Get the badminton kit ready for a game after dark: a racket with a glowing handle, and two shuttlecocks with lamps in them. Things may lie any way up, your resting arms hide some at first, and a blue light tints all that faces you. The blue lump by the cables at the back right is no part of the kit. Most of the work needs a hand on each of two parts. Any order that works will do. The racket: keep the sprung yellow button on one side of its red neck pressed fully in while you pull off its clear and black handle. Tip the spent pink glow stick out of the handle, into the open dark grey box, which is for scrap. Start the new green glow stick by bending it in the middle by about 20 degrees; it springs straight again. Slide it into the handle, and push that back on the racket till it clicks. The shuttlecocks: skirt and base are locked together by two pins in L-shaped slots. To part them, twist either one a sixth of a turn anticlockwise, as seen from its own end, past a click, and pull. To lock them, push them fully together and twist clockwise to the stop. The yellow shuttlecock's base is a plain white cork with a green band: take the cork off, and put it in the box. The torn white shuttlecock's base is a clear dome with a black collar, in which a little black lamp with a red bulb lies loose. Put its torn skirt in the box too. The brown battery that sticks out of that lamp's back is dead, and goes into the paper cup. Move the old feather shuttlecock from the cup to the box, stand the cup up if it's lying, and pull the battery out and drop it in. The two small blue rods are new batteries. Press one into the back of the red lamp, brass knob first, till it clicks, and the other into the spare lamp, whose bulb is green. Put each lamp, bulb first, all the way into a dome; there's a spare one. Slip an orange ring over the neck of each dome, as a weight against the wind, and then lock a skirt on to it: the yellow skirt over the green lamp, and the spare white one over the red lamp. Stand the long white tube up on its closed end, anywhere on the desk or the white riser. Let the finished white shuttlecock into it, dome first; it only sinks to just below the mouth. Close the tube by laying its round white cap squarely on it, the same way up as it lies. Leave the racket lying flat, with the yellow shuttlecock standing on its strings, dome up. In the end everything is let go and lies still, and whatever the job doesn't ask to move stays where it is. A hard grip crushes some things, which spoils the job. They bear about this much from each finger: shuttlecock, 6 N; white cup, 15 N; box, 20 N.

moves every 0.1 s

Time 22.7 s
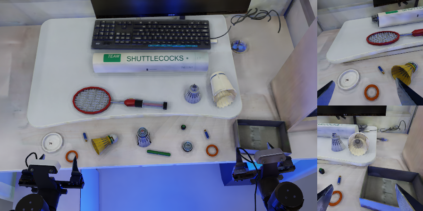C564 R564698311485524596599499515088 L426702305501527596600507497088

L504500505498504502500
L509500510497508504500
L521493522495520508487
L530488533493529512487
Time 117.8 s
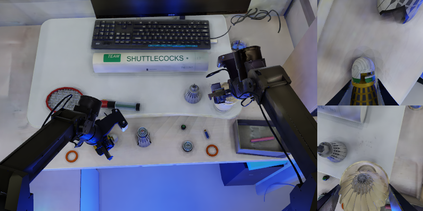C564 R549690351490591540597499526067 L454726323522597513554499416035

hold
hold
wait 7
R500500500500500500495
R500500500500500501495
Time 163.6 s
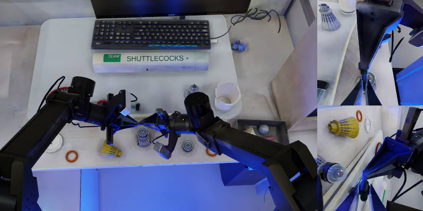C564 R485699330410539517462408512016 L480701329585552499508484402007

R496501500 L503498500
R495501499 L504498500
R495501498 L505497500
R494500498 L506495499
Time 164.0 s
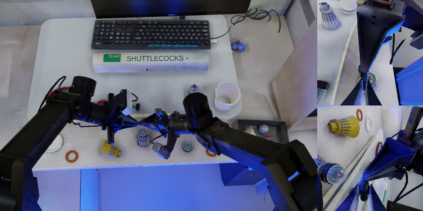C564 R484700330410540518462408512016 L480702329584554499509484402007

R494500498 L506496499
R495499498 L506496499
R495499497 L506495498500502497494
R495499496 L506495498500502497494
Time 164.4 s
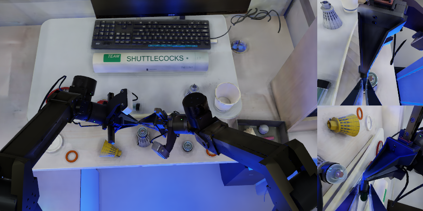C564 R484700331410540519462408513016 L480702330584555500510484402007

R495498496 L506495497500502497494
R495498496 L506495497500502497494
R497498496 L504495496500502497494
R499497496 L502496496500502497494
R501496496 L500497496500502497494
R502496496 L498498496500502497494
R502497497 L498498496
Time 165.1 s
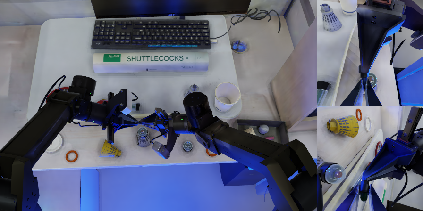C564 R484699330410539518463408512016 L480701329585553499509484402007

R502499498 L498500497
R501499498 L499500498
R501499498 L499500498
R501500498 L499500498
R501500498 L499500498
R501499498 L499500498
R501499498 L499500498
R501499498 L499500498
R501499498
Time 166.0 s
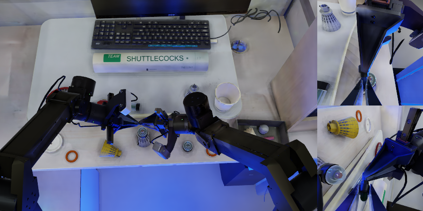C564 R484699330410539517463408512016 L480701329585552498508484402007

hold
hold
hold
R501500500500500500514
R501500500500500500514
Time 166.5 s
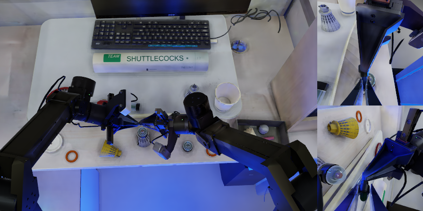C564 R484699330409539517463408512022 L480701329585552498508483402007

R500500500500500500511
hold
hold
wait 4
R506498499
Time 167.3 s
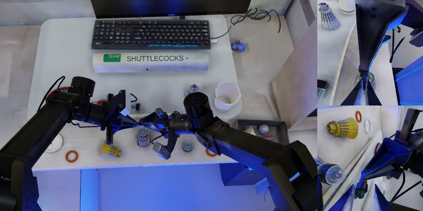C564 R484699329409539517463408512028 L480702329585552498508483402007

R513496499
R525493496501500498500
R534493493502500496500
R536507484512501482512
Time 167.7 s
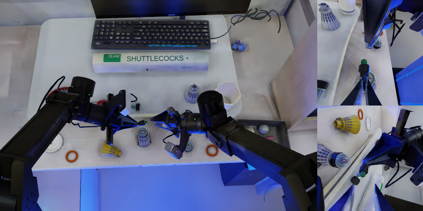C564 R494696329411541521459409507031 L480701329585552498508483402007

R535523477521503470512
R535535474527504460517
R538537476530506456512
R540536477531506455508
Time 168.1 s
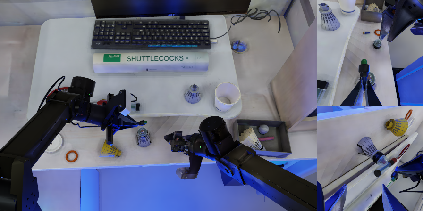C564 R507706318438566543423439482050 L480701329585552498508484402007

R541534478532506455500
R538528482529506460500
R533520487527506466500
R524511494520505476500
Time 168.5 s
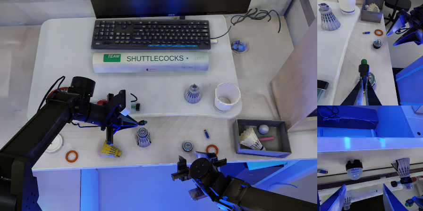C564 R519716310469568567405484472052 L480701329585552498508484402007

R517506497513504484500
R509502500507503492500
R505501501504502496500
R504500502502502498500
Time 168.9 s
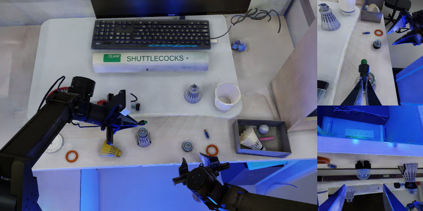C564 R522717310478563575404498473052 L480701329585552498508484402007

R504500501501502498500
R504501501501501497500
R504501501501501497500
R504501501
R504501501
R504501501
R504501501
R504501501
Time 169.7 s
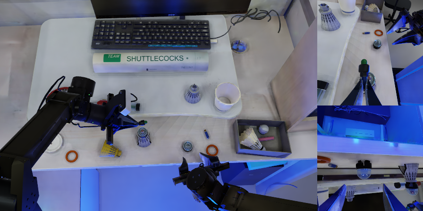C564 R522717310479562575404499474052 L480701329585552498508484402007

R503501500
R502501500
hold
hold
R500504504
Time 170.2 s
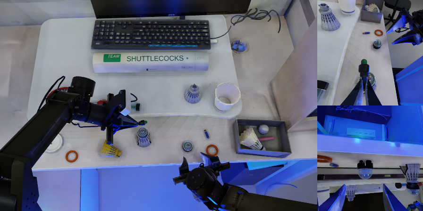C564 R523717310480562576403500474052 L480701329585552498508484402007

R500507508
R497511516
R493514522
R491512520
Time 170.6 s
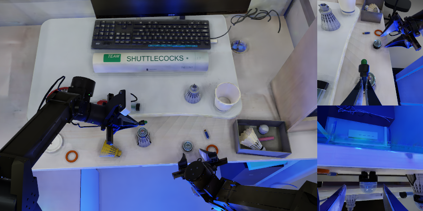C564 R523723315483564575403503475052 L480701329585552498508484402007

R491507517501499503500
R493505512
R495504509
R496501505
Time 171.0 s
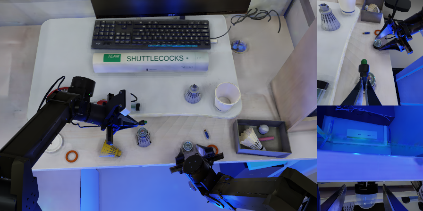C564 R521726319482563576403502475052 L480701329585552498508484402007

R496499503
R496499501
R497499501
R498499501
R498499501
R498499501
R498499500
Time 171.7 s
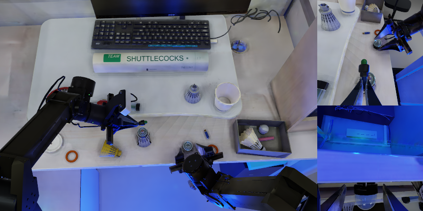C564 R521726320481563576403501475052 L480701329585552498508484402007

R497499500
R498499500
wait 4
R498499501
R498498502
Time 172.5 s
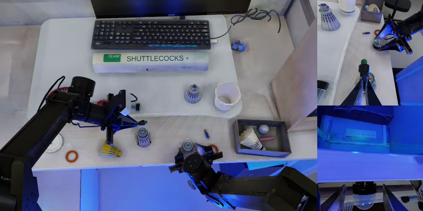C564 R520726320481563575403501474052 L480701329585552498508484402007

hold
hold
hold
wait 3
R501501500500500500460
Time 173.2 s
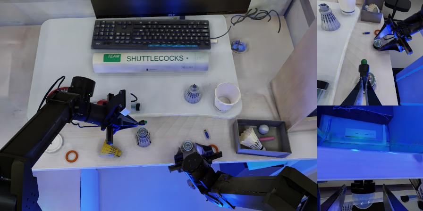C564 R520726320480563575403500474045 L480701329585552498508484402007

R501500500500500500460
R500500500500500500463
R500500499500499500469
R500500499500500500469
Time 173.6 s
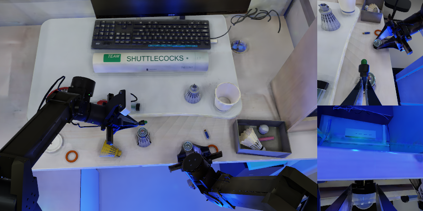C564 R520726320480563575403500474033 L480701329585552498508484402007

R500500500500500500469
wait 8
R500494500
R500488500
R496477502496502504490
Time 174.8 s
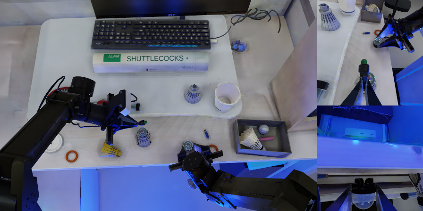C564 R520722321480563575403500474033 L480701329585552498508484402007

R493472503491504509490
R482474505479508520490
R475480506469511528490
R470482506464513533490
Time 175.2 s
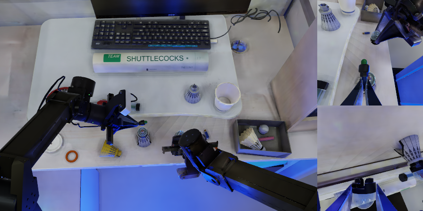C564 R512711325469574560405469489033 L480701329585552498508484402007

R469484504462514534490
R468485503461514535490 L498498501504501503494
R467483504461514536490 L496496502508503505494
R466483504461514536490 L490492505518507512494
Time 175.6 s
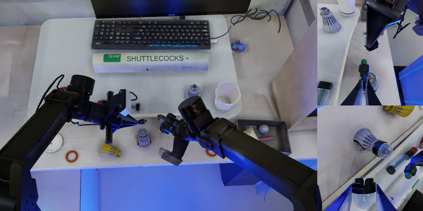C564 R500704329445577531428437529033 L479699329583555500506491401007

R465482505461514536490 L485490507525509518494
R465482506461514536490 L481485508534513524494
R464481507462514537490 L478483510540515528494
R464481509463514538490 L475482512543516531495
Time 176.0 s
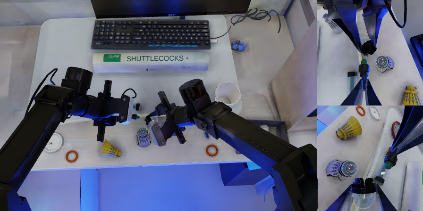C564 R488700332420559512466439572033 L473692333565574516485534407007

R464480511464514538490 L474482513543516531495
R465481511464513538490 L474482515543516531495
R466481511463513538490 L474481516544516531495
R470481509468511534490 L475480517543515530495
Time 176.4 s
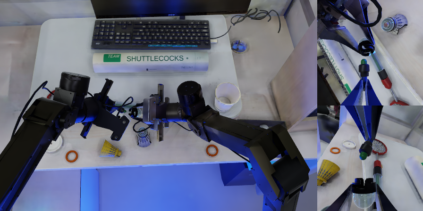C564 R476697337404525512505473596033 L464684336542578546448563442007

R474481507472510530490 L476478517542515529495
R483485505481507522490 L484486515533511523495
R489489504487504515490 L492493512524507517495
R495491502494502508490 L499502507513503510494
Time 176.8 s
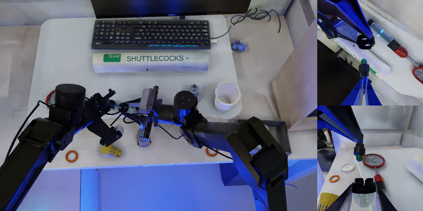C564 R470694339402506517517499599033 L460680340533567567425561475007

R497493501498501504490 L503506504506500505494
R498494499 L502505504503499502494
R499495499 L499502504
R499496499 L497501504
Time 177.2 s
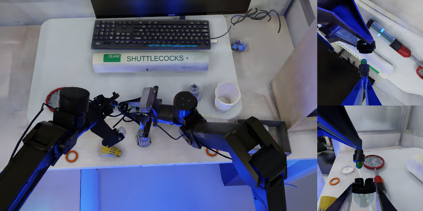C564 R469693339402504518518501598033 L461681340532565569423560479007

R499496499 L496502503
R499496499 L496502503
R499496499 L497502503
R499496499 L497502504
R499497499 L496501504
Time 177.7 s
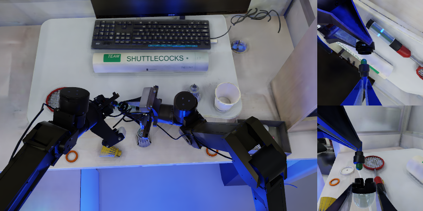C564 R469693339402504518518501598033 L461681340532565568423560479007

R499498499 L496501503
L497502503
L497502503
L497502503
L497501503
L497501503
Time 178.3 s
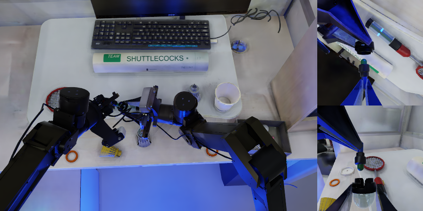C564 R469693339402503518518500598033 L461681340532565569423560478007

L497502503
L498501502
L498501502
L498502502
L498502502
L498501502
L498501502
L498501502
L498501502
L498501502
L498501502
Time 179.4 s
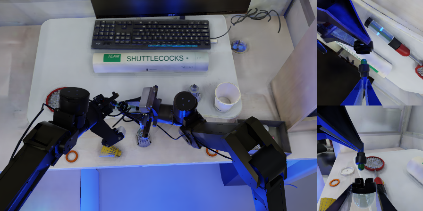C564 R469693339402503518518500598033 L461681340531565569423560478007

L499501502
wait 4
L501503502499500500494
L504505504498501500494
L503504503
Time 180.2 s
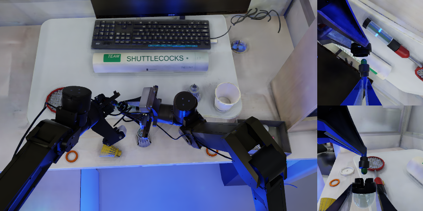C564 R469693339402503518518500598033 L461683341530566568423559477007

L502500501
L502498499
L502498499
L502498500
L502498500
L501498499
L501498499
L502499499
L502499499
L502498499
L502499499
L501499499
L501499499
L502499499
L503497499499502499494
L504496498
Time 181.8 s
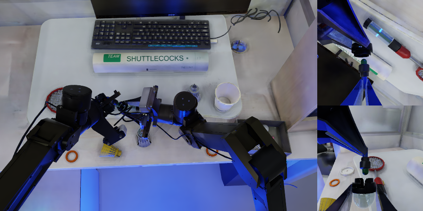C564 R469693339402503518518500598033 L461682342531566568423559477007

L503497498
L502500497
L502500498
L502500498
L502500498
L502500498
L502500498
L502500498
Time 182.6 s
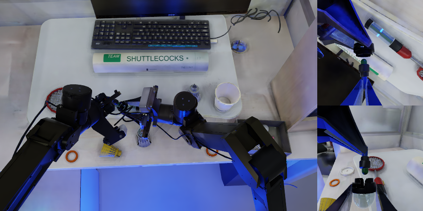C564 R469693339402503518518500598033 L462682341532567568423559478007

hold
hold
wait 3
L499499500
L498499501
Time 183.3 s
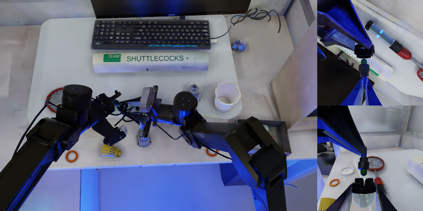C564 R469693339402503518518500598033 L462682341532567567423559478007

L498500501
hold
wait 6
L502503500501499501494
L504506499501499502494
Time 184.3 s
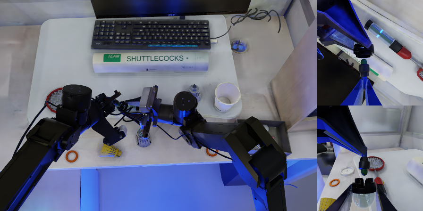C564 R469693339402503518518500598033 L462683341532567567422559478007

L506508499
L507509499
L508510500
L507510500
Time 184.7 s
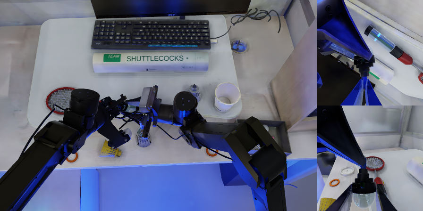C564 R469693339402503518518500598033 L465686340531567567421558479007

L504506501
L501503501
hold
hold
